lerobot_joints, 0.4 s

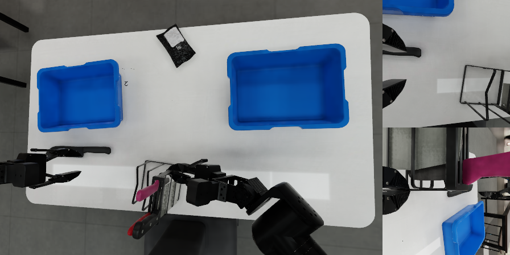R joints -19 -49 54 -97 -23 1 40, 347 -42 101, 8 87 -48, 100 -9 0, 2. L joints -20 67 -38 -117 0 33 -65, 360 261 129, 0 -35 -94, -100 -1 1, 44. Camera 450 -200 702, 4 18 -98, 1 -98 -18
{"right_j1.pos": -19.2, "right_j2.pos": -48.8, "right_j3.pos": 54.4, "right_j4.pos": -97.2, "right_j5.pos": -23.0, "right_j6.pos": 0.6, "right_j7.pos": 39.9, "right_grip.pos": 2, "left_j1.pos": -19.6, "left_j2.pos": 67.2, "left_j3.pos": -38.0, "left_j4.pos": -117.0, "left_j5.pos": 0.4, "left_j6.pos": 33.4, "left_j7.pos": -65.4, "left_grip.pos": 47}

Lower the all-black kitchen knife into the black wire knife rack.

{"right_j1.pos": -19.2, "right_j2.pos": -48.8, "right_j3.pos": 54.4, "right_j4.pos": -97.2, "right_j5.pos": -23.0, "right_j6.pos": 0.6, "right_j7.pos": 39.9, "right_grip.pos": 0, "left_j1.pos": -29.0, "left_j2.pos": 61.4, "left_j3.pos": -49.1, "left_j4.pos": -113.2, "left_j5.pos": -18.3, "left_j6.pos": 43.2, "left_j7.pos": -73.7, "left_grip.pos": 47}
